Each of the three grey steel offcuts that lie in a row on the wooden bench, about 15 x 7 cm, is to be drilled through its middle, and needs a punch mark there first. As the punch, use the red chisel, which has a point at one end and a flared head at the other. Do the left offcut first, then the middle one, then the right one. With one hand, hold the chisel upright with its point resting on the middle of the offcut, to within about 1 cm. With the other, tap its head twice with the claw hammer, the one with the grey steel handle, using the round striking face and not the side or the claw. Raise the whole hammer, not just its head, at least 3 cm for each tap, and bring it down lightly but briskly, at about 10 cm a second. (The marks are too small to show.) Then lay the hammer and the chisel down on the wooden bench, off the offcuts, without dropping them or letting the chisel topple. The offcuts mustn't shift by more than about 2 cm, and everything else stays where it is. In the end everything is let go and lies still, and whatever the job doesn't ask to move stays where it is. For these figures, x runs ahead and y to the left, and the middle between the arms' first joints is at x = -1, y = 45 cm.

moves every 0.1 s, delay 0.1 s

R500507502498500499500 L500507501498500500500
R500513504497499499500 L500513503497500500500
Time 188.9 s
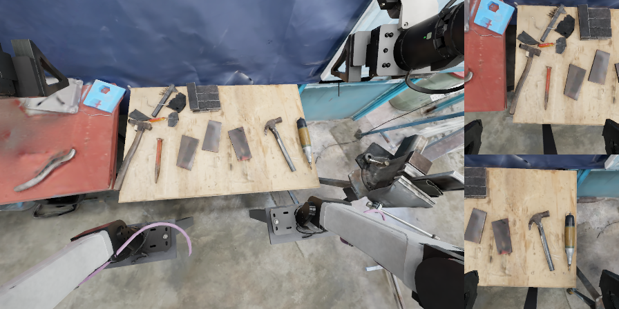C572 R562563318495589546599500511090 L423563301496589546599499511090

R500526507494499498500 L501526505494501499500
R500534511492498497500 L501534509492501499500
R500539515491498496500 L501540511491501499500
R500540517492497495500 L501541513491501499500
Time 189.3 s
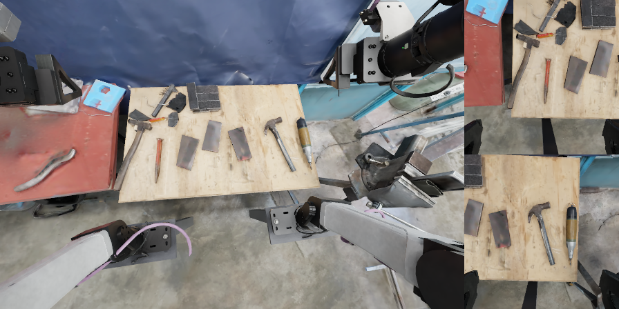C572 R562572319495592538599500512090 L424571301498592539600498510090

R500540517492497495500 L500540513492501500500
R500540516493497495500 L500540512492501500500
R500540516493497494500 L501540512493501500494
R501541515493497494500 L501541511493500500494
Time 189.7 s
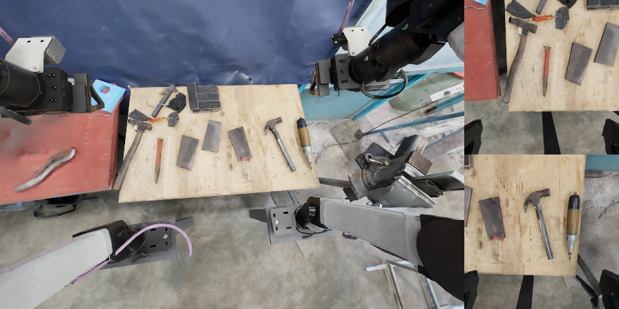C572 R562585323498596527599498514090 L424585304501596528600497508089

R500541514493496494495 L501541511493500500493
R501541513494496494495 L501542510493500500500
R500542512494496494495 L501542510493500500494
R500542512494496494500 L502543509493500500495
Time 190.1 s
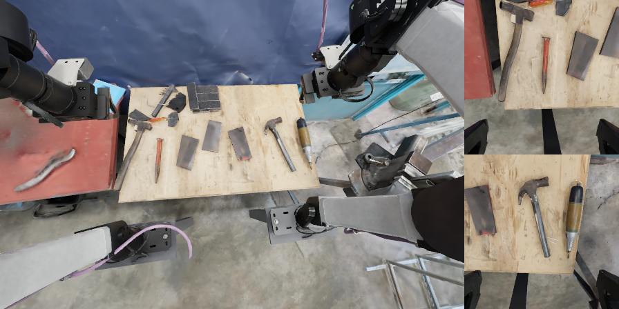C572 R562599326502598518598495517085 L425599306502598518600497507080

R500542512494496494500 L502542508493500500493
R501543512494496494500 L502543507493501501495
R501543510494496494500 L503543506493501501494
R500544509494496494500 L503543505493501501500
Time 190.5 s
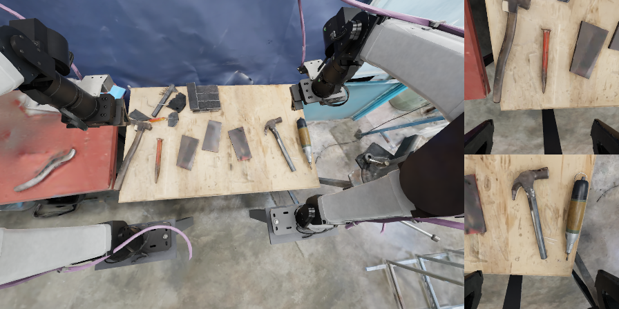C572 R562613329507599510598491520084 L426613308503600510600497505071

R500544508494496494494 L503544505494500501494
R500544507494496494494 L503544504494500501500
R500544506495496494495 L503544503494500501495
R500544505495496494500 L503544503494500501500
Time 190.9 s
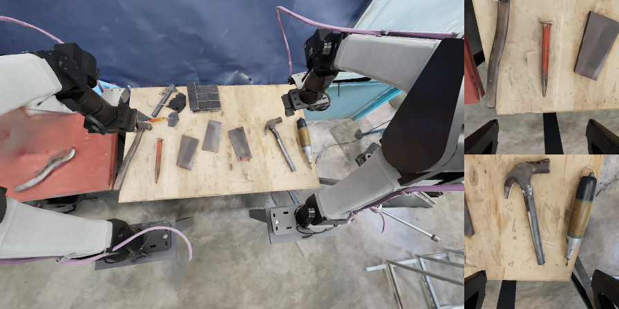C572 R562627331511599503597488523078 L427627309503600502600497504064

R500544505495496494500 L503544502494500501500
R501545505495496494500 L503545501494500501500
R501545503495495494500 L504545499494500501500
R501544503495495494500 L504545498494500501500
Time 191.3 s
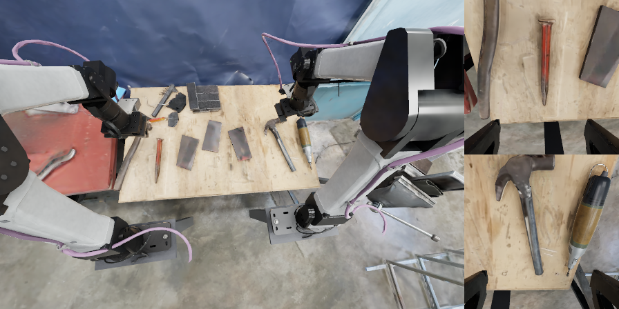C572 R561641333516599498595485526076 L428641310502600496600498503063

R500544503496495494500 L504545498495500501500
R500542503496495494500 L504543498495500501500
R501529505498496495500 L503531497496500501500
R501523506499496496500 L503526497497500501500
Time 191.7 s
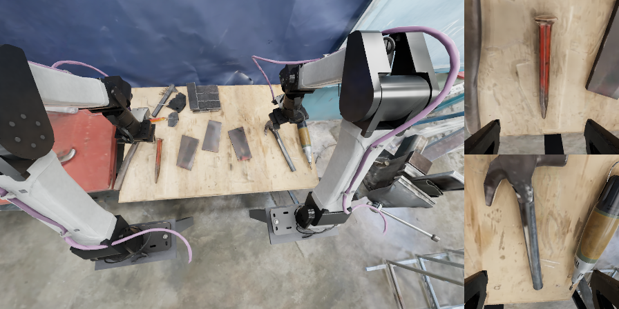C572 R561656333521598493594482530076 L429655310502600491600498502063

R501519508500497496500 L502522498
R500520507500496496500 L503523496497500501500
R500520503498496496500 L503523494495500501500
R500514501498497497500 L503516494496500501500
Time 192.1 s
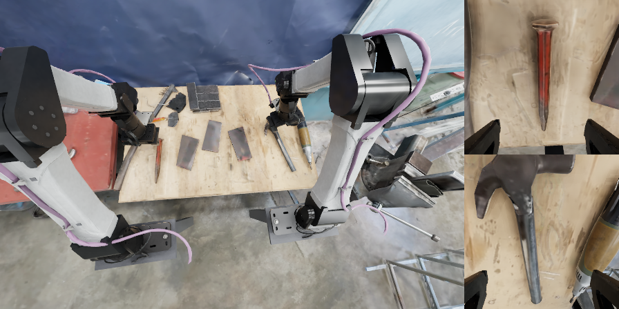C572 R561663334523597494593480531076 L430662311502600491600499502063

R500511502498497497500 L502513495496500501500
R500509502499497498500 L501510498
R500510501498497498500 L501511497497499501500
R500511499497497498500 L501512497497499501500
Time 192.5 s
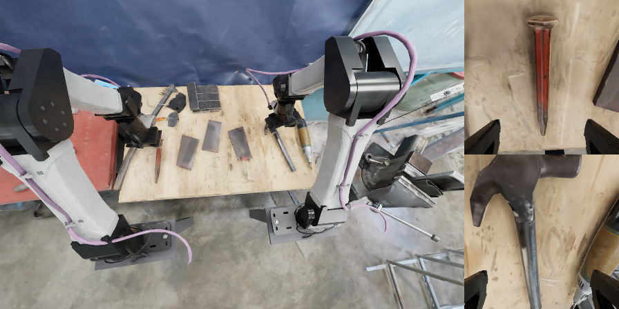C572 R561666335525597494592478532076 L431665310501599489600499501063

R500512499497497497500 L501511498
R500511499497497497500 L501511499
R500508499498498498500 L501508499
R500505499498498498500 L501505499
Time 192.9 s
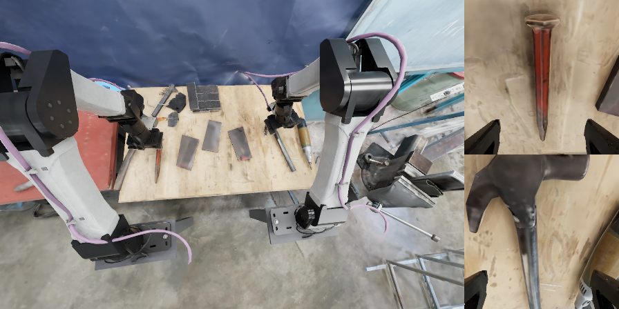C572 R561669335525596494592478533076 L431668309501599489600499502063

R500503499498498498500 L501503498
R500503498498498498500 L501502498
R500503498498498498500 L501502497
R500503497498498498500 L500501496
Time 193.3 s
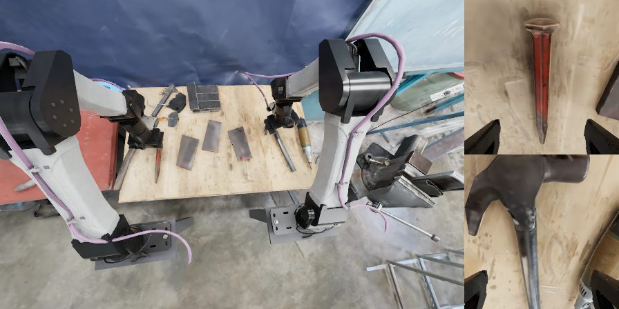C572 R561669335526596494592477533076 L431669310500599489600500502063

R500502497498498499500 L500500495
R501501498 L500500496
L500500497
hold
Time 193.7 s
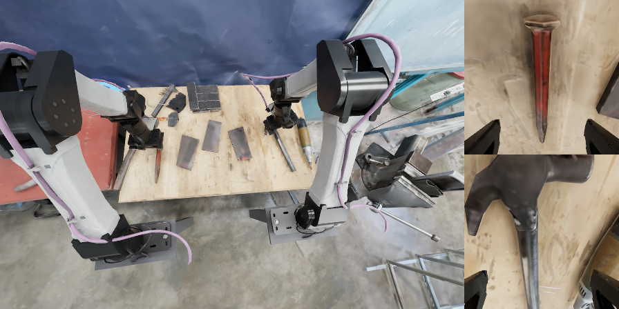C572 R561670335527596494591477535076 L431669309500599487600500502063

R501500497
R501500497
R501500497
R501500498
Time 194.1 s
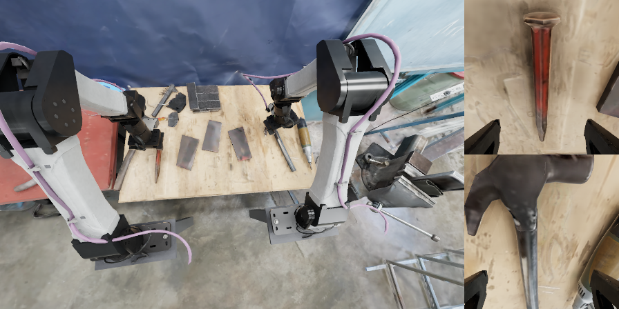C572 R561670335527596494591477535076 L431669309500599487600500502063

hold
hold
hold
R500502499500501500477 L500502498500500500494
R500504498500501500477 L500505496500500500494
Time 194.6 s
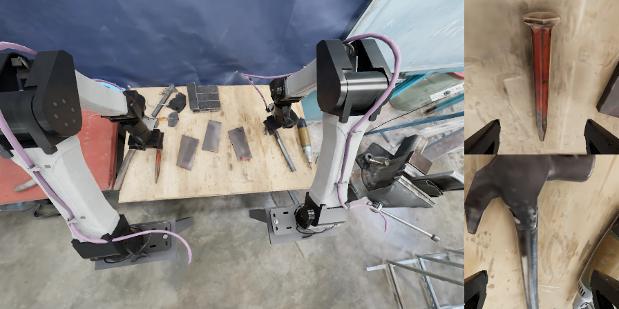C572 R561670335527596493591477535071 L431669309500599487600500502061

R500506498500501500488 L500507494
R501508498 L500509493
R501508499 L500509492
R500508500 L500510492
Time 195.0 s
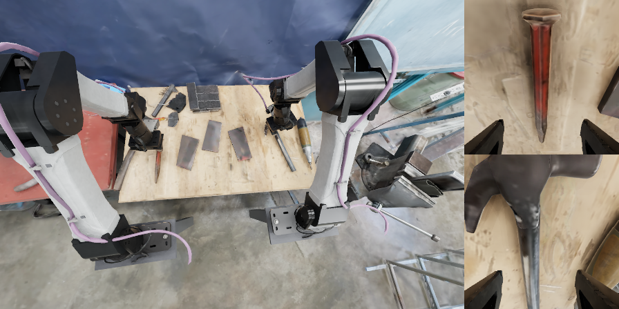C572 R561671334527596492591477536054 L431671308500599486600500502057

R500508501 L500509492
R500508501 L500509492
R501508500 L500509492
R501508500 L500510493
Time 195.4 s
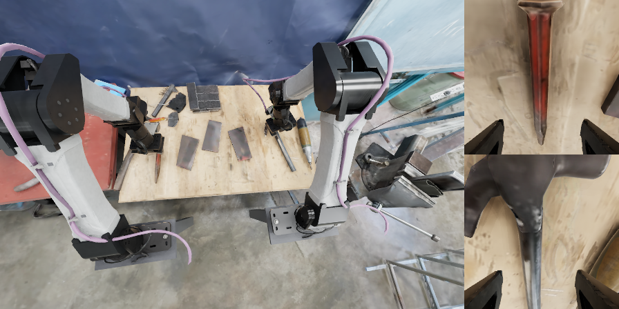C572 R561673334527596492591477536054 L431673306500599486600500502057

R501507500 L500509494
R501508499501501500488 L500509494500501500487
R501509499501501500488 L500509494500501500487
R501509498501501500493 L500509494500501500493
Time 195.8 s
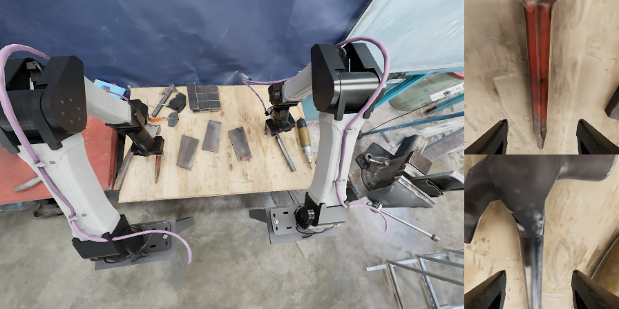C572 R561675334527596492591477536045 L432675305500599486600500502048

R502509499 L500510493
R502508500 L499509493
R502509499 L499510492
R502509499 L499510493
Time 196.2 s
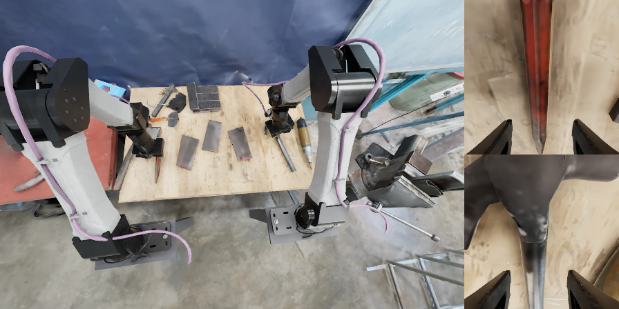C572 R561677333527596492591477536042 L432678303501599485600500502044

R502509499 L499510493
R502509499 L499510493
R502508499 L499508494
R502508500 L498508495
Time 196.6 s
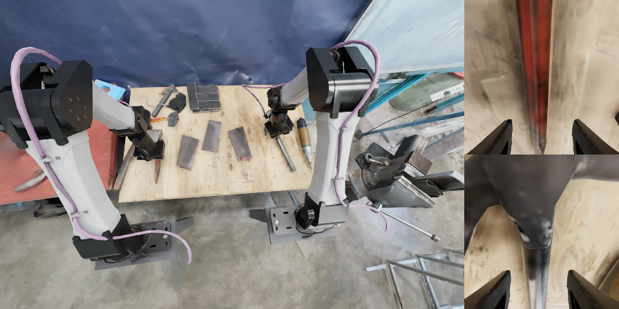C572 R562679333527596492591477536042 L432680302501599485600500502044

R502509500 L498509497
R502510500 L498510497
R502510501 L498511497
R502510502 L498510499
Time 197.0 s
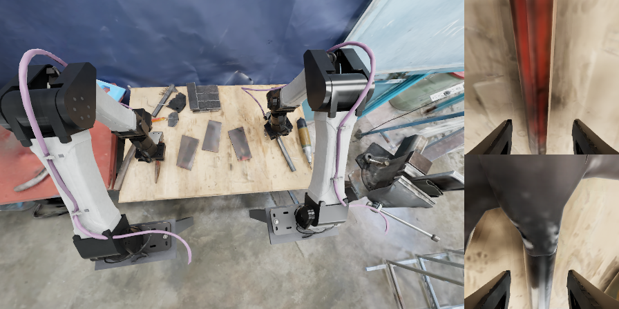C572 R562682332527596491591477536042 L432683301501599485600500502044

R502509504 L498510501
R502507505 L498508502
R501504507 L497505504
R501502508503501500500 L497502504
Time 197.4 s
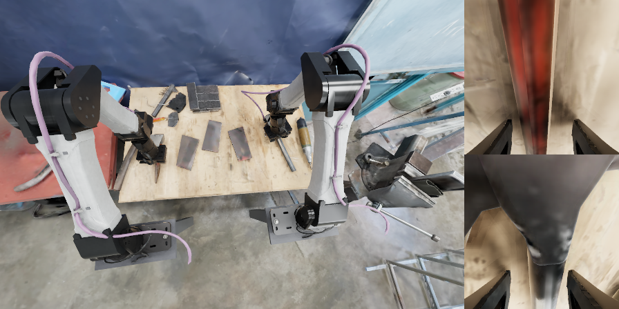C572 R562685331527596490591478536042 L432686299501599484600500502044

R501501508503501500500 L497501504
R501501506 L497501504
R502501505 L498501503
R501501504 L498500502
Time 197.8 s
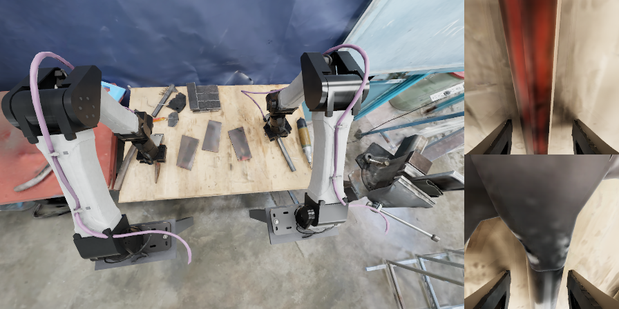C572 R562685332527596492591477536042 L432686300501599485600500502044

R501500503
R501500502
hold
hold
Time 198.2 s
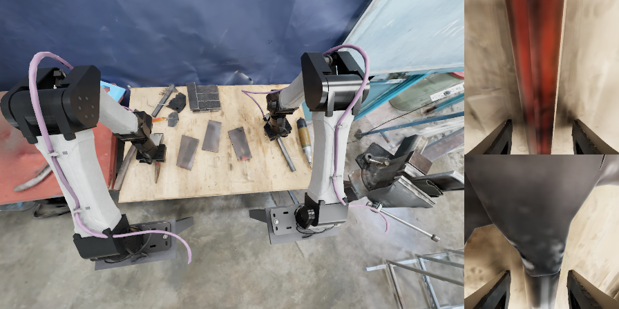C572 R562685333527596493591477535042 L431686301500599486600500501044

hold
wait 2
R500500500500500500460 L500500499500500500460
R500500500500500500460 L500500499500500500460
R499500500500500500478 L500500499500500500478
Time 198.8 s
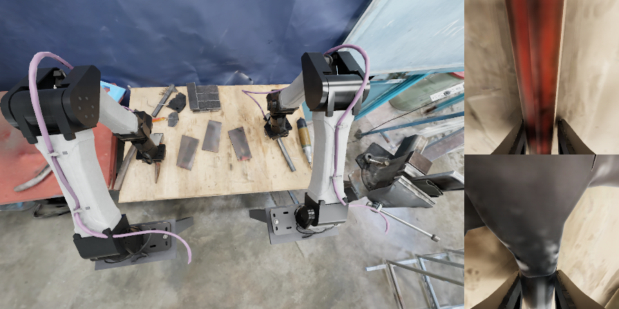C572 R563685333528596493591476535023 L431686301500599486600500501021

R498500499500500500478 L501500499500500500482
R498500499500500500478 L501500499500500500482
L501500499500500500482
R498493500 L501494500500500499490
R498487501499500501490 L501487501
R494475500499500503490 L503479505501500494490
R489464500498500505490 L504470509501501491490
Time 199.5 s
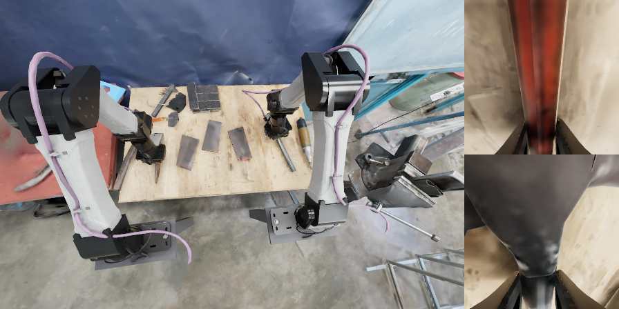C572 R562685333528596493591476535023 L431686300500599485600500501019

R481453499497500509490 L506465517503501485490
R477444500497499511490 L509463525506501481490
R472440503499499512490 L512465528507502477490
R468441503499499513490 L514466528508502474490
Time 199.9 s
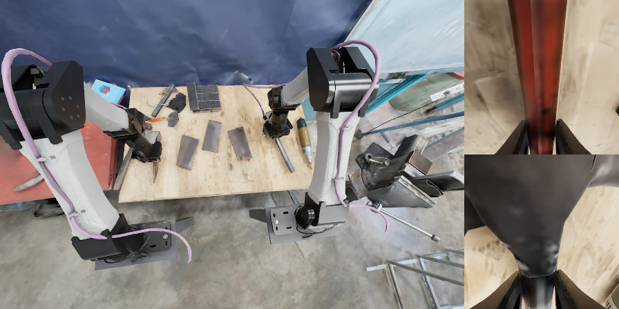C572 R558678331519597488593486535024 L431680301512598485599488502019

R465445498498498515490 L517466526508503473490
R464448493496499515490 L519465525509503472490
R463449491496499516490 L521464524511503472490
R462448491496499516490 L522463524512502472490
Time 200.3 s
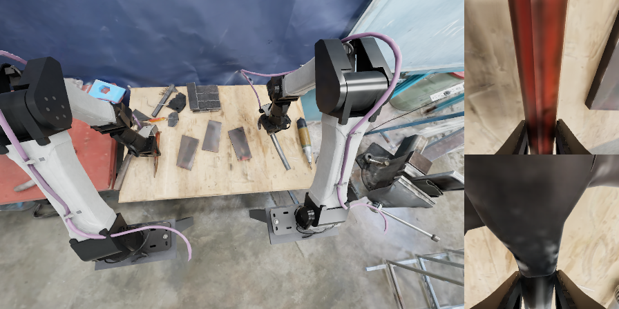C572 R549668330507599486593499536024 L433675306532594490595467500019

R461446493497499517490 L523462523513502473490
R460445493498499518490 L524461524514501473490
R459445493498499519490 L525461525516501474490
R457445493498499519490 L525460526518500474490
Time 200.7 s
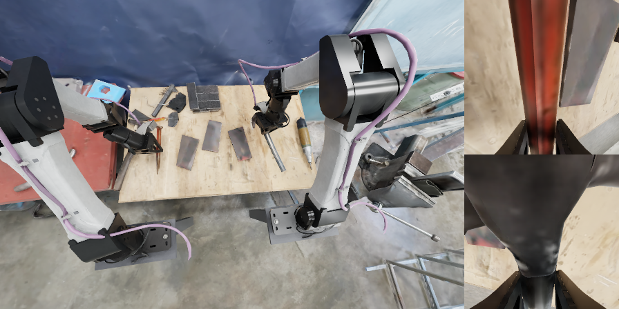C572 R540659327494598481592513537024 L437670308551586496586449496019

R456445492497499520490 L524459527520500475490
R454445492497499521490 L524459527521500476490
R453444492497499522490 L524459526524500477490
R452442492497500522490 L523458526526500478490
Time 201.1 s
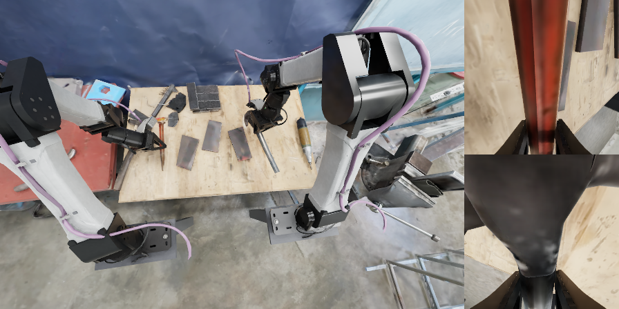C572 R531652324482595477589526538024 L442666311565576505576436490019

R451441491497500523490 L522457527528501479490
R450440490497500524490 L519457530530501480490
R450439489496500525490 L518457530533501481490
R449438488496500525490 L517458528534502482490
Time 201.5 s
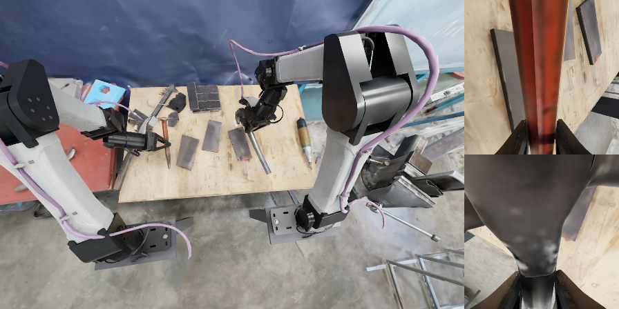C572 R521644321469591472584540538024 L447663312575565515566428479019

R449436489495500526490 L516459526535502483490
R448435488495499526490 L515459527536503484490
R458442491497500523490 L511461526530503487490
R458440490497500523490 L511462524531504488490
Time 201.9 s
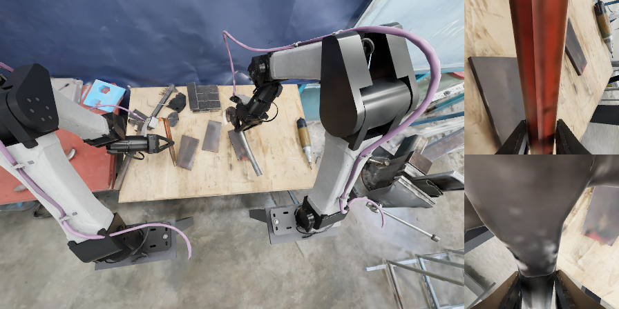C572 R511637318458585467577552536024 L451660313580554526560428464019

R457437488496500524490 L511464522532505488490
R452433486495500526490 L513466517535506489490
R458438490496500524490 L511468515529506489490
R458435489496500526490 L511470514530506490490
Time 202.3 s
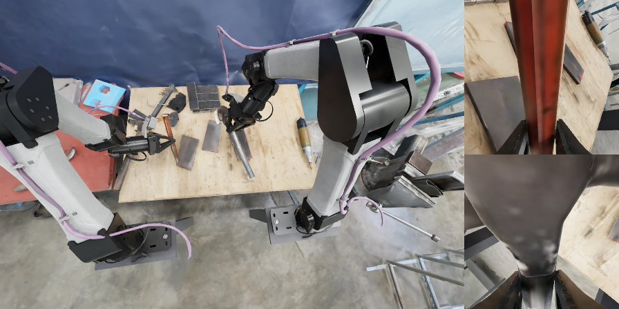C572 R503632315451579463571561535024 L452658315582546533557434450019

R457432488495500527490 L512473512531507492490
R463437490497501524490 L512476508526507492490
R459432488496500526490 L513478506527508492490
R466437491497501523490 L511478507523507492490
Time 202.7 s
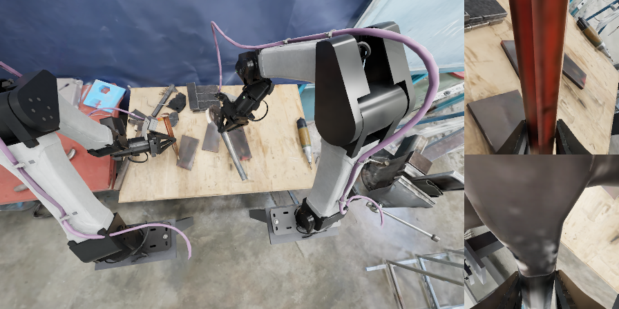C572 R497627312444573460565568533024 L453657316583540539556444439019

R462433488496500525490 L513478504527508494490
R458429485495499528490 L515479502530509495490
R462432487496500526490 L513479503526509495490
R459428485495499528490 L514478503529509496490
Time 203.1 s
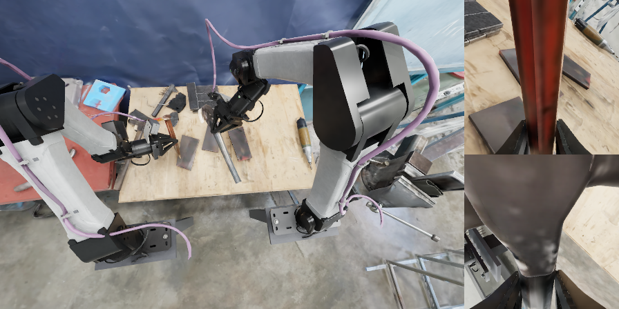C572 R491623309440567457559574532024 L455658315583537542555455430019

R467434490496500525490 L510476506525508496490
R463431487495500528490 L513477503528509497490
R468435489496500526490 L511477503523509496490
R463432484494499528490 L513478500527510497490
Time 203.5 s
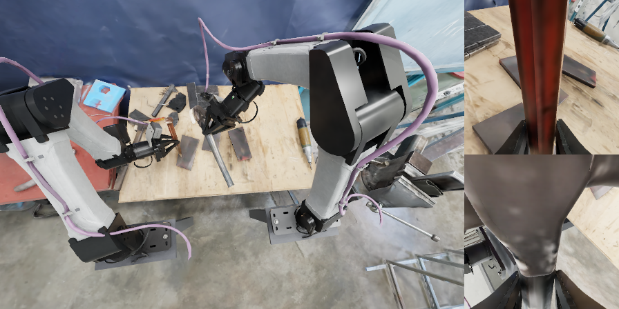C572 R486619306436561453554579529024 L456658314583534545555467423019

R468436487496499526490 L511478501523509496490
R465435484494499528490 L513478499525510497490
R469436487495499527490 L512478500523510497490
R468437484493499527490 L512479499523510498490
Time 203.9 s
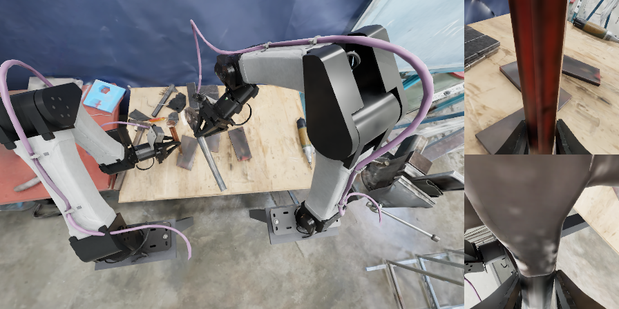C572 R480616303433555450548583526024 L458658314583531547554478419019

R469439482492499527490 L512481498522510497490
R470441482492498527490 L511482497520510497490
R473442482492498526490 L511482497519509497490
R477442486493498525490 L510481499518509497490
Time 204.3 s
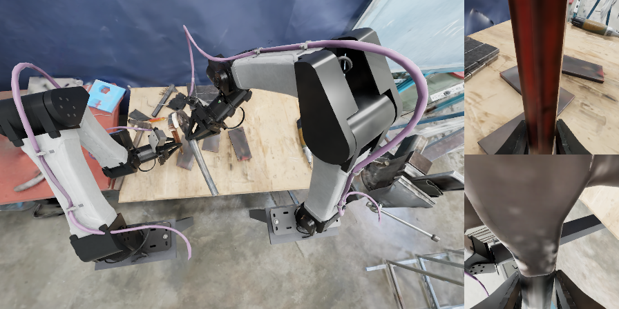C572 R475614299431549447544587523024 L459659313583529548553487416019

R479445488493499525490 L510482499516509496490
R481446488493498524490 L510484499514509495490
R481448487492498524490 L510485499513509495490
R481447486492497524490 L509487498513509495490
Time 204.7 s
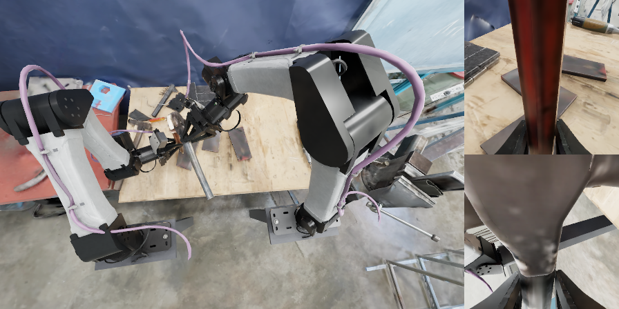C572 R472613297429545446541589520024 L459660312583527549552492415019

R482449487492497523490 L509486499512509495490
R484449489493498522490 L508484501512508495490
R487450491493498522490 L508482501512508496490
R488451492494498521490 L508482501511508496490
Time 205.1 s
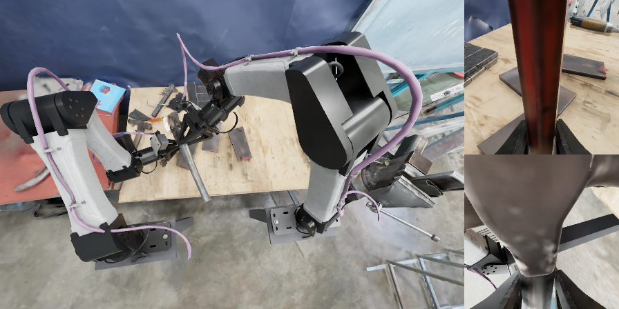C572 R470613296428542444539590518024 L460661312583526549552494415019

R489450493495498521490 L508483501510508495490
R489450493495498521490 L507483501510508495490
R489451492495498521490 L507484500509507495490
R490452492495498520490 L505487498506506496490
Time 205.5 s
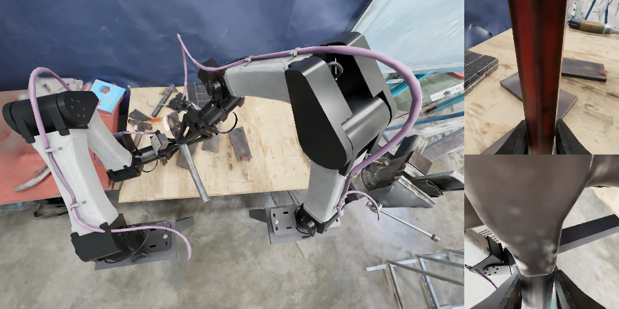C572 R469612296428541444538591518024 L460659313585523548550498413019

R492455493495498519490 L504491497503504497490
R493462494494498516490 L503495497501503498490
R495473495494498513490 L501497499
R496482497494498510490
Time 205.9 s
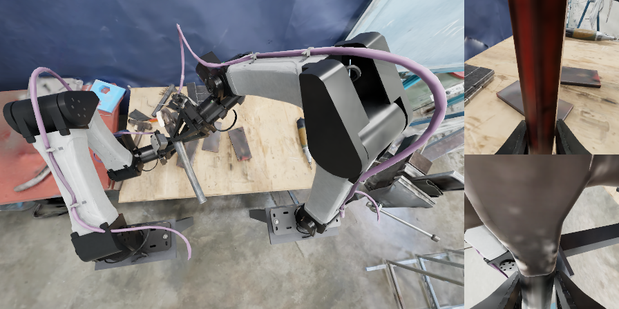C572 R468604295425534444529594518024 L462657312587519545546500411019

R497487498495499507490
R498490499496499506490
R498493500498499504490 L499499502
R498496500 L499499502
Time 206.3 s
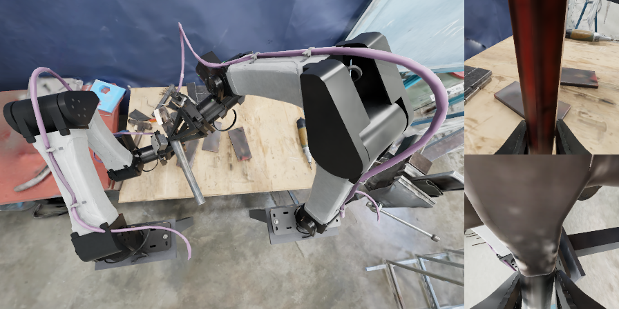C572 R467601294423527442523596514024 L462657312588518544545499411019

R499499501 L499499503
L499498503
R500502501 L498498503
R500503501 L499499503
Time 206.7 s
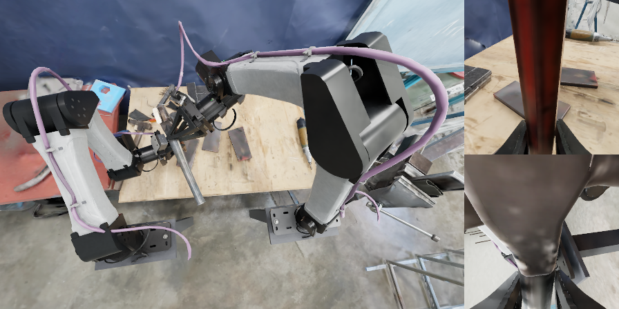C572 R467600294423525441521597514024 L462656312588518544545499411019

R500503501
R500504501
R500504501
R500504501
R500504501
R500504500
R500503500
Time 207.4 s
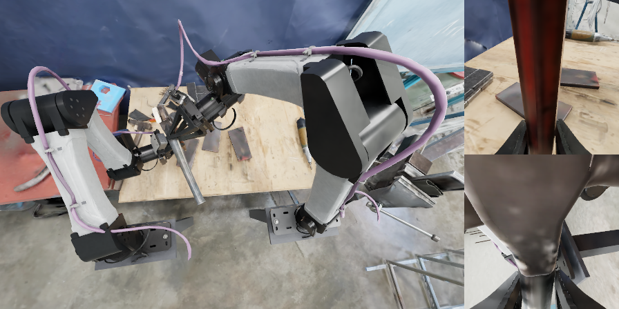C572 R467600294423525441521597514024 L462656312588518544545500411019

R500502500
R500502500
R500502500
L500502499
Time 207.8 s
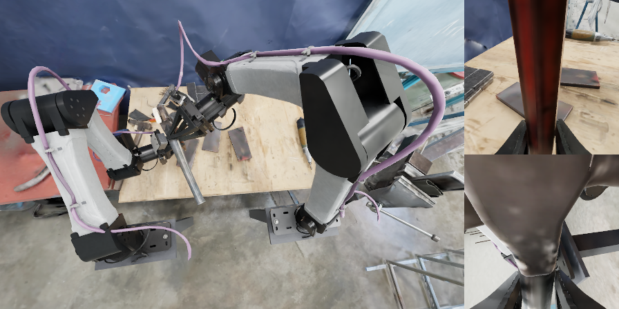C572 R467600294423525441521597514024 L462656312588519545545500411019

L501504499
L501505499
L502507498
L501509497
